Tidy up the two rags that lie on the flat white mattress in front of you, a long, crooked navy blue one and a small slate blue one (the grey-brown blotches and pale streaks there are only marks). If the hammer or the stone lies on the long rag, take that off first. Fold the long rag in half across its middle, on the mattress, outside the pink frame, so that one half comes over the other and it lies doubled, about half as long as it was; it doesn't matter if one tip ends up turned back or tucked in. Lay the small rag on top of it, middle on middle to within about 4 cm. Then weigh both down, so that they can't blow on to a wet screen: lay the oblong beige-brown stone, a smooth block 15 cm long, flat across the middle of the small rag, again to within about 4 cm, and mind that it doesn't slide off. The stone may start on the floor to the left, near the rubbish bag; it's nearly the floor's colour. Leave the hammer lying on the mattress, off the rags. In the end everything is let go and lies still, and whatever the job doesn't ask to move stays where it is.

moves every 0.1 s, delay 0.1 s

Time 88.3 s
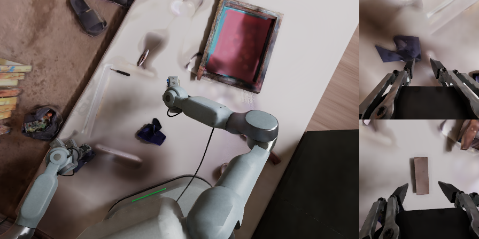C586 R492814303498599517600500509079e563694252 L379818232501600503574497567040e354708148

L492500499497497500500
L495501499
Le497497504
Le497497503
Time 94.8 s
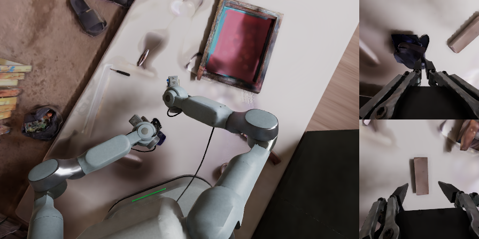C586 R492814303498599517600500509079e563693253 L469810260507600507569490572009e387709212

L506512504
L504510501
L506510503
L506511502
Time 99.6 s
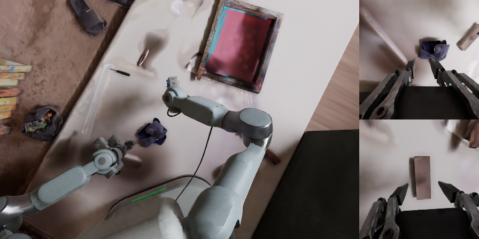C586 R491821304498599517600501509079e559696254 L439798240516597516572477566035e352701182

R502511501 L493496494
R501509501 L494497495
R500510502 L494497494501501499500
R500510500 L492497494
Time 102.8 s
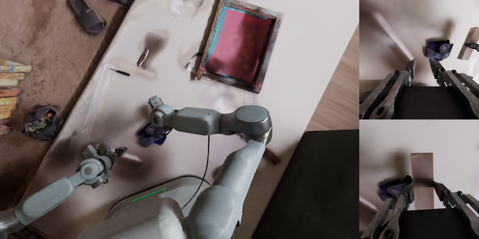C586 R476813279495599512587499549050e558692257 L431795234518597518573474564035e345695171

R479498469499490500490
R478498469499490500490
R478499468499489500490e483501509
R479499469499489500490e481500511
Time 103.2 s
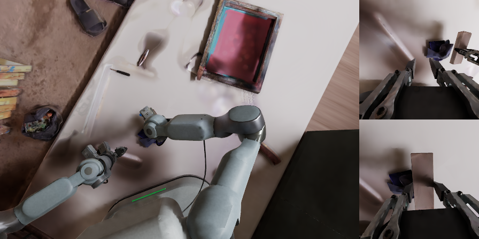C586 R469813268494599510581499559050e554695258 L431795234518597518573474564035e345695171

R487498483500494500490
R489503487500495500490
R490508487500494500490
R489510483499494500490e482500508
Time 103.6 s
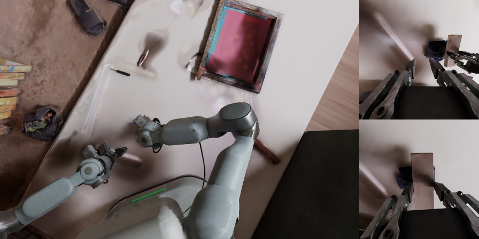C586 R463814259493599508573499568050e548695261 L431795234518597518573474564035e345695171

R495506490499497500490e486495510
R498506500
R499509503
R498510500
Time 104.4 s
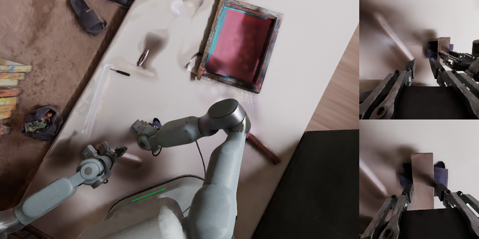C586 R461821255493600507570500571050e541696264 L431795234518597518573474564035e345695171

R498506500
R498504499
hold
Re497498503
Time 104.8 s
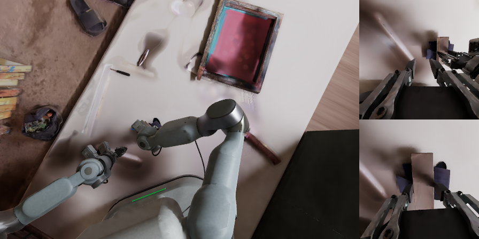C586 R460823255493599507570500571050e540696264 L431795234518597518573474564035e345695171

Re497498503
hold
hold
hold
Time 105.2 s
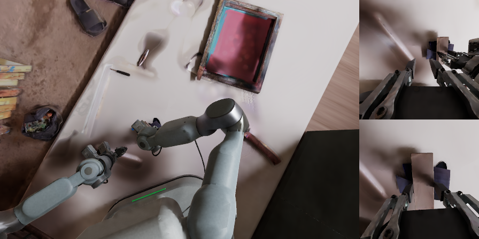C586 R460823255493599507570500571050e539696265 L431795234518597518573474564035e345695171

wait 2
R500501500500500500516
R500502500500500500516
R500501500500500500514
R501500501501500500505
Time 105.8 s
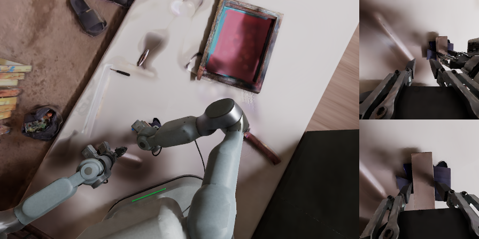C586 R460823255493599507570500571062e539696265 L431795234518597518573474564035e345695171

R501499501
R501498501e496494505
R501485501e501488508
R499470502
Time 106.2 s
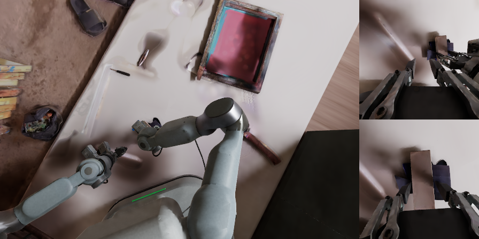C586 R461822254493599507570500571065e539694266 L431795234518597518573474564035e345695171

R507458502
R515453502
R527456500
R532460499
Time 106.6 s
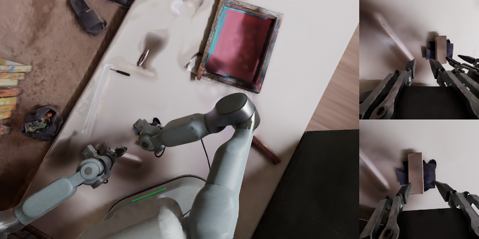C586 R466807255493599508570499571065e548685267 L431795234518597518573474564035e345695171

R538463499
R538463499
R537463499
R537463499
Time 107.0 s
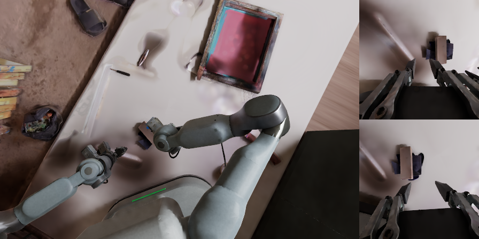C586 R482793256493599508570499571065e565673263 L431795234518597518573474564035e345695171

R521477499
R505491499
R497498498
hold
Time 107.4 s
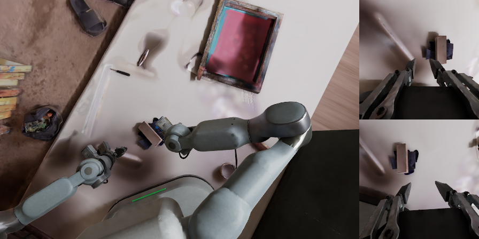C586 R490785256493599508570500571065e574666257 L431795234518597518573474564035e345695171

hold
hold
hold
hold
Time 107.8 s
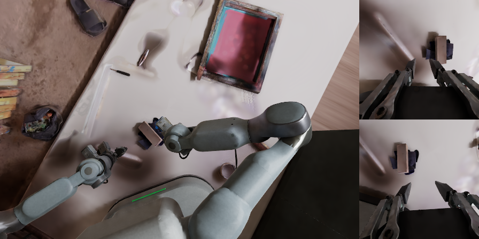C586 R489785255493599508570500571065e574666257 L431795234518597518573474564035e345695171

hold
hold
hold
hold
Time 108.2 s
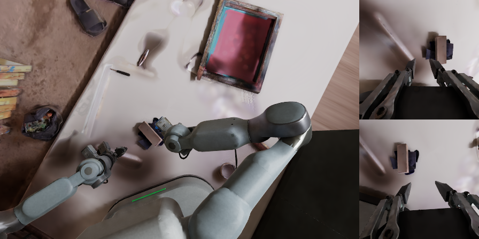C586 R489785255493599508570500571065e574666257 L431795234518597518573474564035e345695171

hold
hold
hold
hold
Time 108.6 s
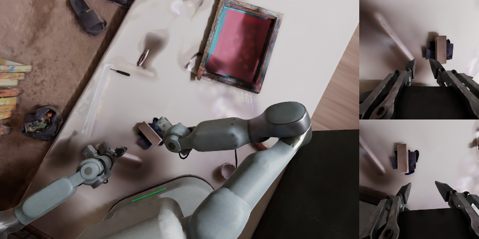C586 R489785255493599508570500571065e574666257 L431795234518597518573474564035e345695171

done
